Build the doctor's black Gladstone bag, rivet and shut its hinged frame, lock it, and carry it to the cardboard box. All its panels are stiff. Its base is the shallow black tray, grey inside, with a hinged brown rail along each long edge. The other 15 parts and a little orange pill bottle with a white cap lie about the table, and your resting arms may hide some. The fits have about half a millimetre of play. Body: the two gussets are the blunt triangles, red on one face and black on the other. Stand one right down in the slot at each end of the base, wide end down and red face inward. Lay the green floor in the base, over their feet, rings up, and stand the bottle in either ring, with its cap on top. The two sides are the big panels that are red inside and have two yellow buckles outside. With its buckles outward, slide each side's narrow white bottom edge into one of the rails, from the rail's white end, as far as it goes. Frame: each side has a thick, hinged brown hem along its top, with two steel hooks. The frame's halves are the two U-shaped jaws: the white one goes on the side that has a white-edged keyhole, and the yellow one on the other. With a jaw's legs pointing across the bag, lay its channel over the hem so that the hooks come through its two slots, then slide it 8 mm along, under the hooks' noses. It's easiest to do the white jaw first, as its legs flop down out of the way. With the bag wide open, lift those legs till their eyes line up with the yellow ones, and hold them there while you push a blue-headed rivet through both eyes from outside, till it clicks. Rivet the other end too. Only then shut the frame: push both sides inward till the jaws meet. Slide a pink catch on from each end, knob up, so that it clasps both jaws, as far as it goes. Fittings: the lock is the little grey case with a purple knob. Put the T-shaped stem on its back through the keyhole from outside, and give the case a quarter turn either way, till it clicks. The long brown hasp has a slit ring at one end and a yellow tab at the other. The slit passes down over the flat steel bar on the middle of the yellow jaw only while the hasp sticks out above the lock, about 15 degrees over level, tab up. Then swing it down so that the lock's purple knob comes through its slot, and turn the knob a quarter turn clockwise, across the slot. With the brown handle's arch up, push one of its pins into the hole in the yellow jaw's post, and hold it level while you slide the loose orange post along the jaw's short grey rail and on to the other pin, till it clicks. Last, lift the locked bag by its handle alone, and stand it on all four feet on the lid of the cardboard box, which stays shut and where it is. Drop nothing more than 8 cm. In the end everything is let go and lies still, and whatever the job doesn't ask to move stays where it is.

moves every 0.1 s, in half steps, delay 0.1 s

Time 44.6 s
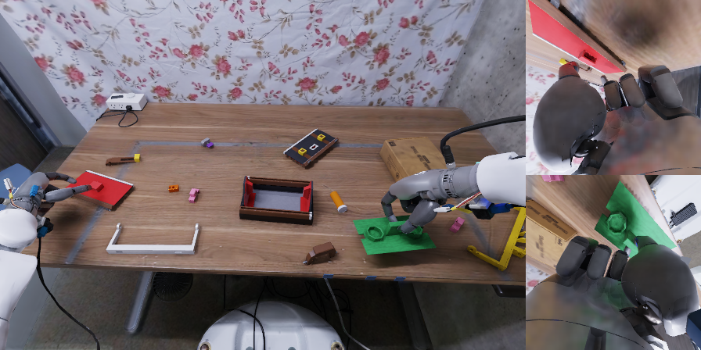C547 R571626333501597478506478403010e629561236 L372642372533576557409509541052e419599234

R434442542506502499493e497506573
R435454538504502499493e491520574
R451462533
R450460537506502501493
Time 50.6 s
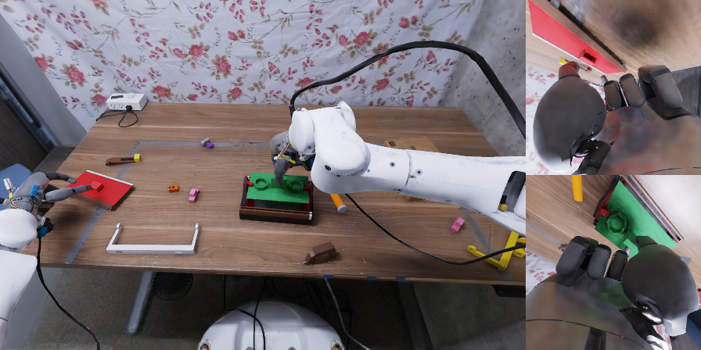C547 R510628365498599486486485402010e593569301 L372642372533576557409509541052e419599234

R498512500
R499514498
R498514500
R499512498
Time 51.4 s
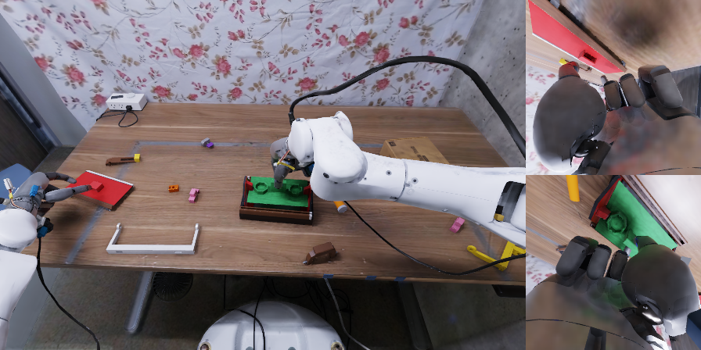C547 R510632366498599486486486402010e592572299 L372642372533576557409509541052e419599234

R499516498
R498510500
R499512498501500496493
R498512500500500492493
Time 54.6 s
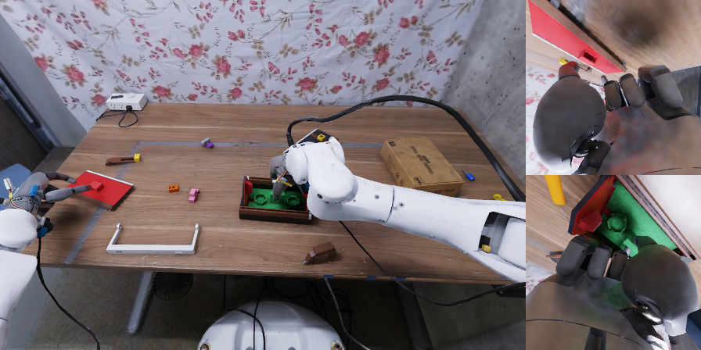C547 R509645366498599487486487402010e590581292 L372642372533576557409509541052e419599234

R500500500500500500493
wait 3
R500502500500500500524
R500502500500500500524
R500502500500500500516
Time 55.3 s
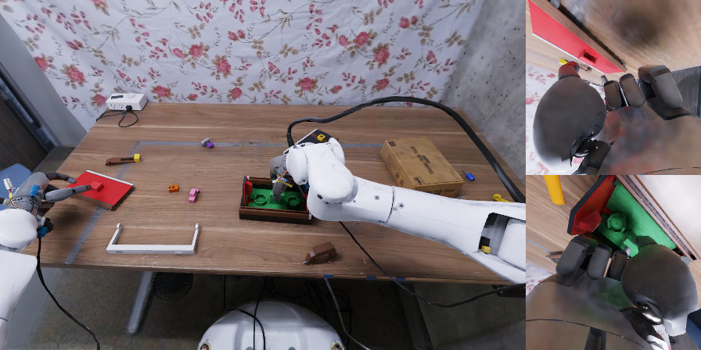C547 R509645366497599487486487402019e590581292 L372642372533576557409509541052e419599234

hold
hold
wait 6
R500470502
R501442506
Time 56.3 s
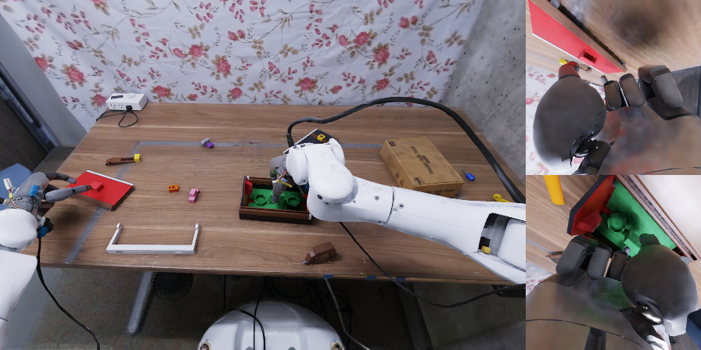C547 R509645365498599486486485402028e590580293 L372642372533576557409509541052e419599234

R507408514505494497500
R514394518509488496500
R524388512516478492505
R532390504521470489505
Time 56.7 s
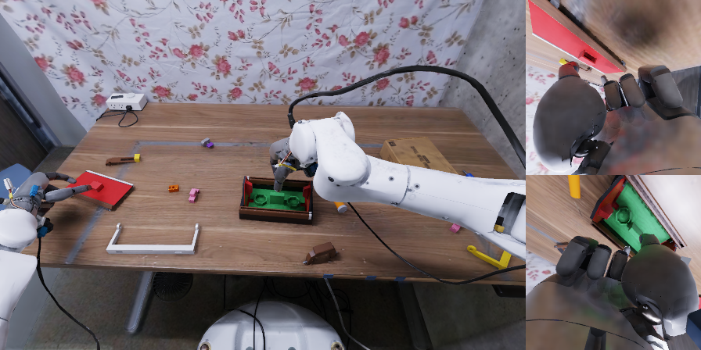C547 R510630366501599488492488401029e594574296 L372642372533576557409509541052e419599234

R537412501524468487505
R540438497522468487500
R540462495520468486500e569448471
R542472496520468486500e566450464
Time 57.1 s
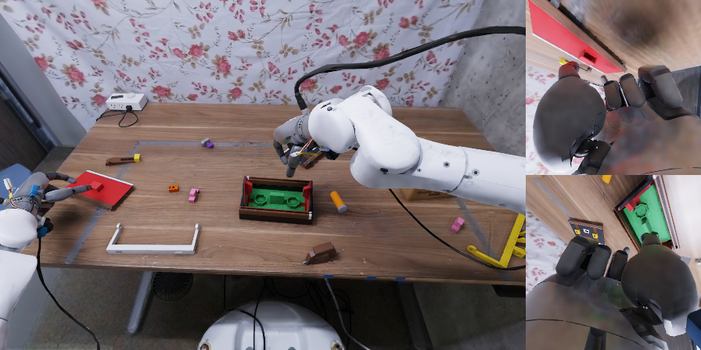C547 R516615364510599504515502401033e606565293 L372642372533576557409509541052e419599234

R542480496520468486500
R543488494520470486500
R543494494520470486500
R541496493520468486500
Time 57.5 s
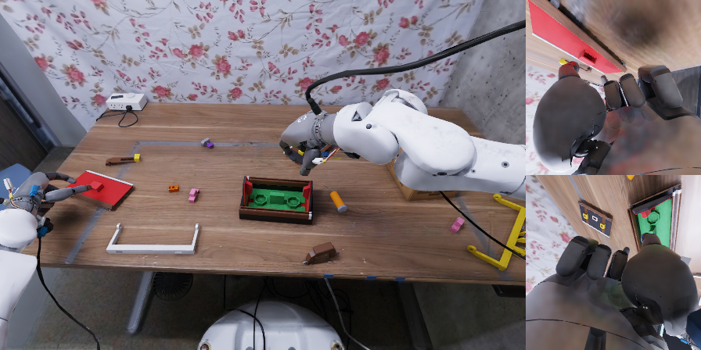C547 R523612363516596523542515410033e619555285 L372642372533576557409509541052e419599234

R541500493518468486500
R542500496518470486500
R542502496520470486500
R540504495520468486500
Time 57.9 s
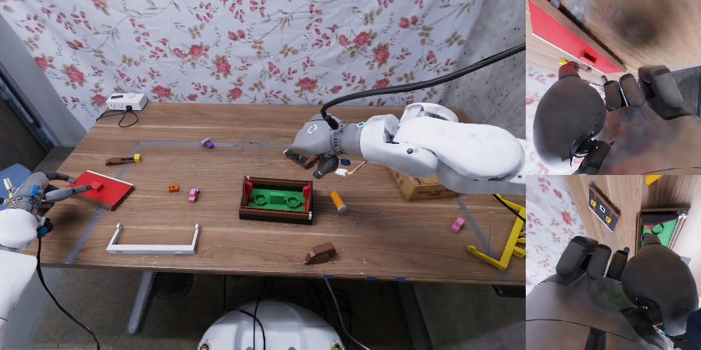C547 R528612361517591537561520423033e626549276 L372642372533576557409509541052e419599234

R541506493518470486505
R542508496518470484505
R540508495520470484500
R540510495520470486500
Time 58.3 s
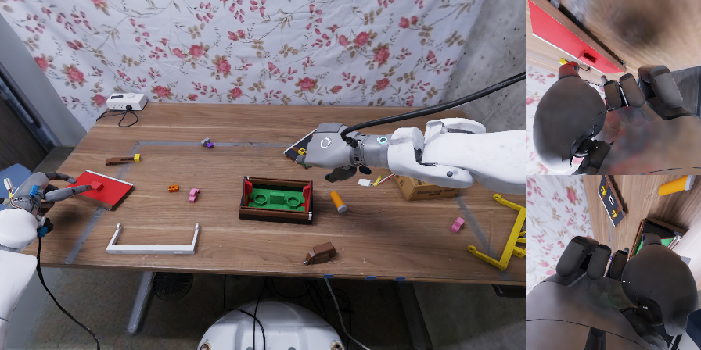C547 R534613359514583554579523443037e630543268 L372642372533576557409509541052e419599234

R541514493518470486500
R541518493518470486500
R539520493518468486500
R539522491517468488500
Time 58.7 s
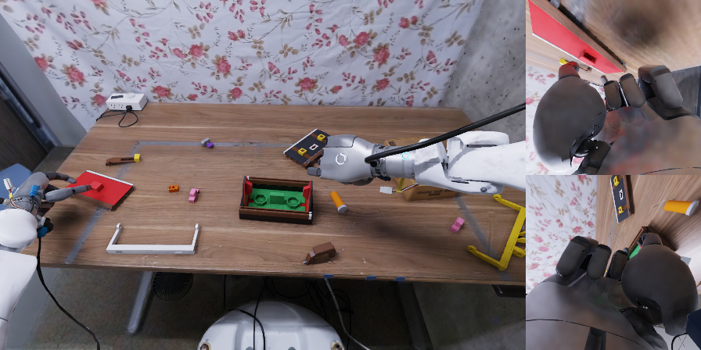C547 R540615359508574567591521466037e632540262 L372642372533576557409509541052e419599234

R542538479518466486500e501528453
R548552470519460482500e501522455
R551564469519458482505
R550570471517462481505
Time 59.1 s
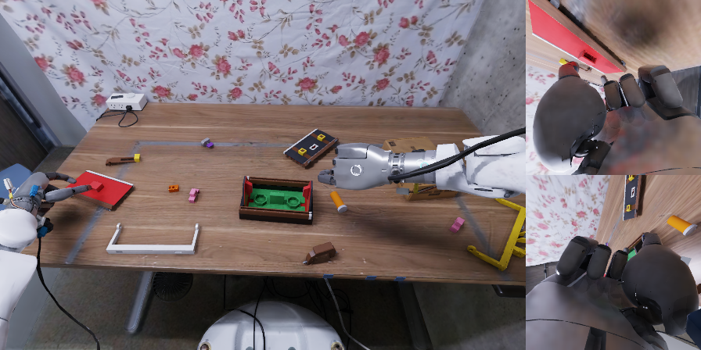C547 R546617358497563578598517490038e632544257 L372642372533576557409509541052e419599234

R542576477512470486505
R529568489513474491500
R522560495510482492500e491554487
R514550495507486496500e489556487
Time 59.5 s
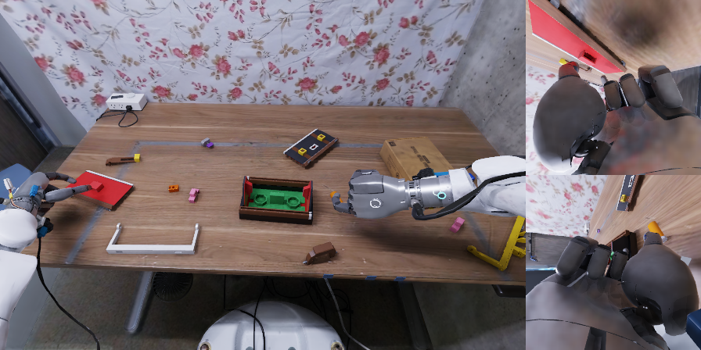C547 R554633354485555582599505515043e631550254 L372642372533576557409509541052e419599234

R509540496507490498500
R509538498505492497500
R504528499504492499500
R504520501504494499500e490534491
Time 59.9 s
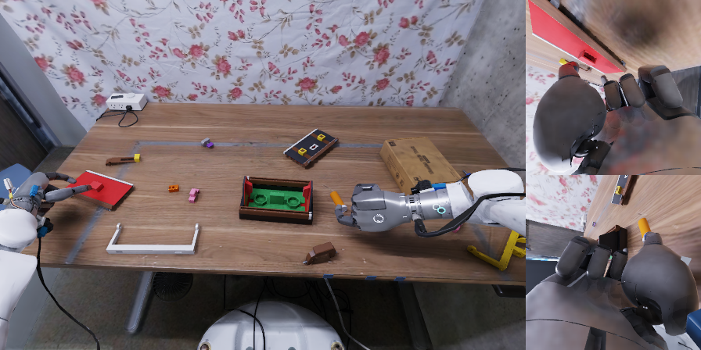C547 R556640353480553583598502522043e630557252 L372642372533576557409509541052e419599234

R503514505e490532489
R501514502504498501500
R502516499502496499500
R504512501502496499500
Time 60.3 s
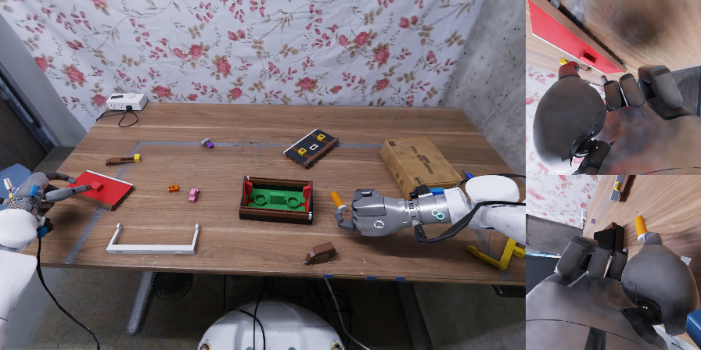C547 R557643353479551583597501524043e628562251 L372642372533576557409509541052e419599234

R501512502502496499500
R501506504
R499500504e495514495
R499494504e495512495
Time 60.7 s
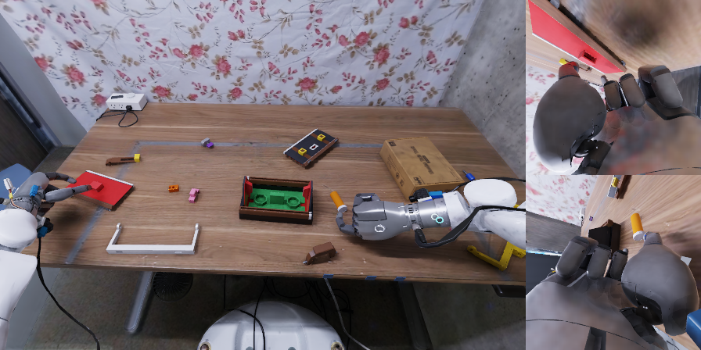C547 R557646353477551583596500526043e628563251 L372642372533576557409509541052e419599234

R499496504
hold
hold
hold
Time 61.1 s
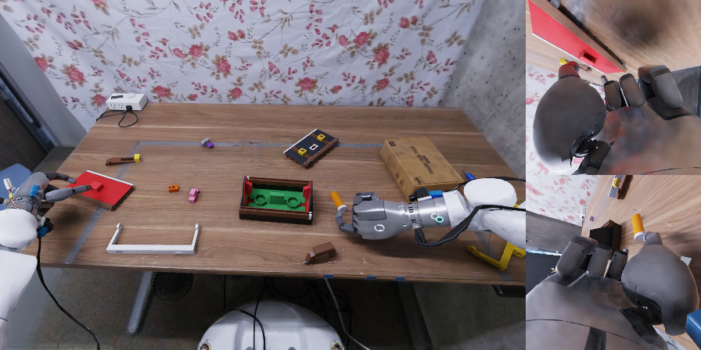C547 R557645353477551583596500526043e626566251 L372642372533576557409509541052e419599234

hold
R493512519502502500500
R489524530500504500500
R484526531
R487516530500504502500
R490512526
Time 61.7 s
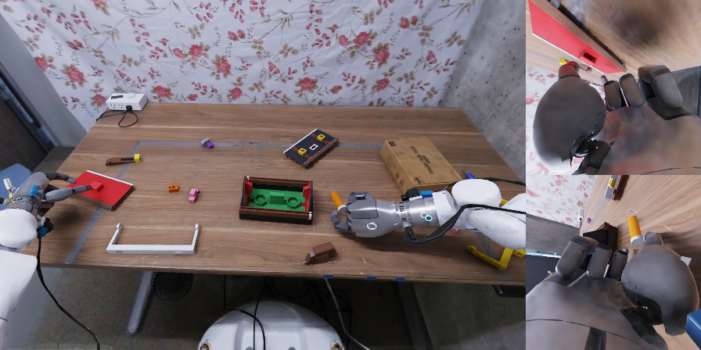C547 R556650358479551583597500525043e624570253 L372642372533576557409509541052e419599234

R493510521
R494510517
R495506511
R495504511e499496514
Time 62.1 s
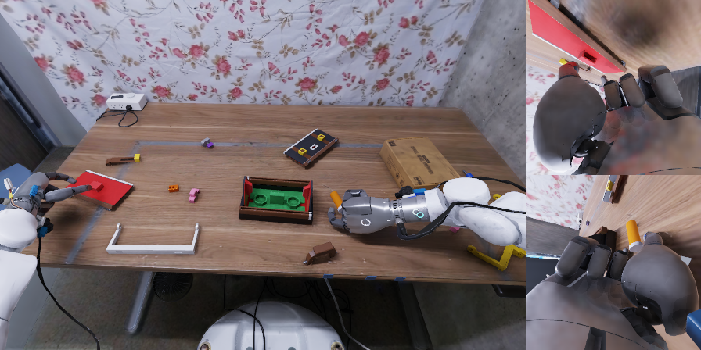C547 R554652361480551584597500523043e621573256 L372642372533576557409509541052e419599234

R495506511e500496516
R498504516
R500504516
R498504510500502500460
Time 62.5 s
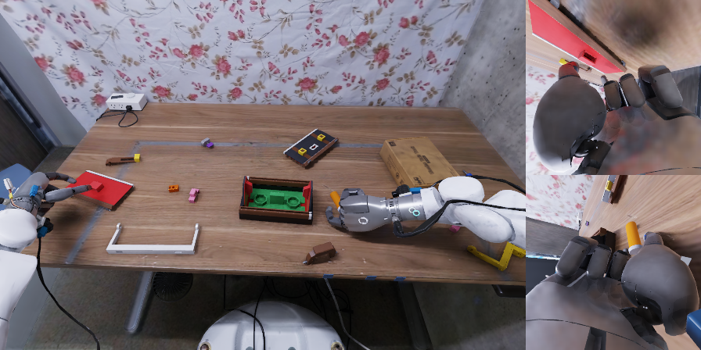C547 R554653363480551584597500524043e621574258 L372642372533576557409509541052e419599234

R499504504500502500460
R498502500500500500483
R499502498500500500483
R500502498500500500483
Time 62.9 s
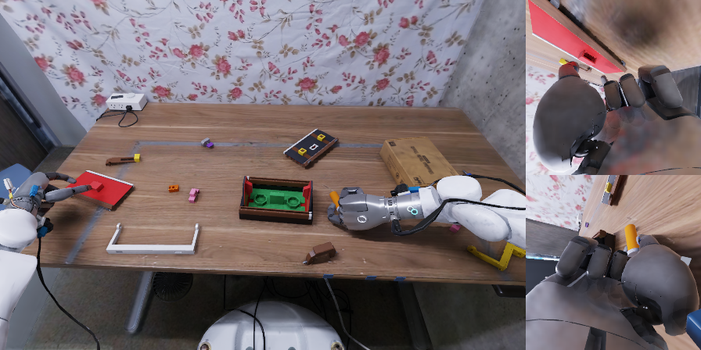C547 R554653364480551584597500523020e621574258 L372642372533576557409509541052e419599234

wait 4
R500472500
R500442500
R495410503497504503490
R491398504494510507490
R479394503487516511490
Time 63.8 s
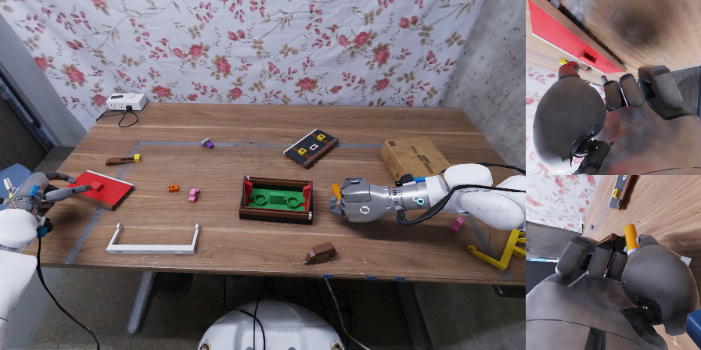C547 R553642364481553583598503520020e624569258 L372642372533576557409509541052e419599234

R468392503482522516490
R464390504481524520490
R466390504483524521490
R468396503481524518490
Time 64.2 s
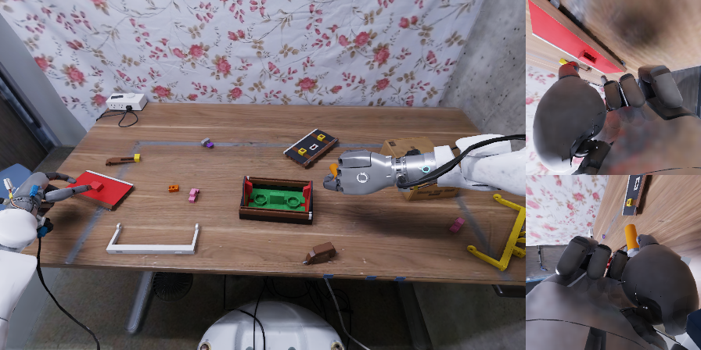C547 R546622364487562577598517502020e627562258 L372642372533576557409509541052e419599234

R468396503481524518490
R466394506481524520490
R465392510483524521490e487518521
R465398510483524521490e486522523
